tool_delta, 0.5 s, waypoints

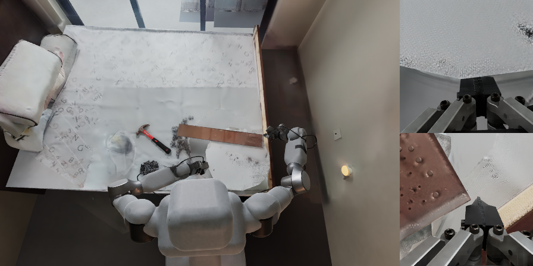R 441 1407 514, -39 87 31, 62 0 78, 0. L 36 1430 288, 52 82 24, 35 5 -93, 0. Camera 1487, -2 93 36, 100 2 0

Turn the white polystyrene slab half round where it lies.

R500499500500500500500 L524517507498503500500
